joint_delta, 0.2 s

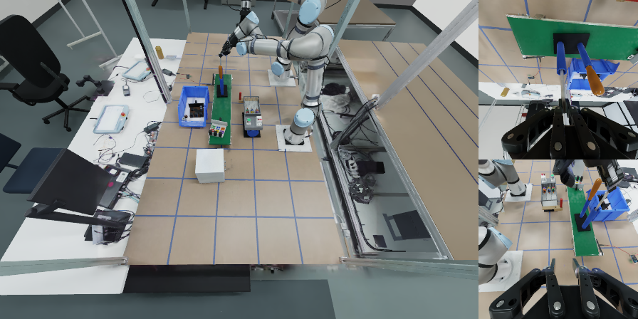R joints 56 -105 103 -73 -66 -125, 395 -345 352, 2 47 -88, 100 -3 0, 40. L joints -130 -110 -86 -38 120 144, 567 -104 348, 70 6 -71, -8 100 0, 10. Camera 461 1142 1032, -4 -49 -87, -100 0 5

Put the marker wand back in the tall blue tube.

R500500500500500500499 L501491485523499500490
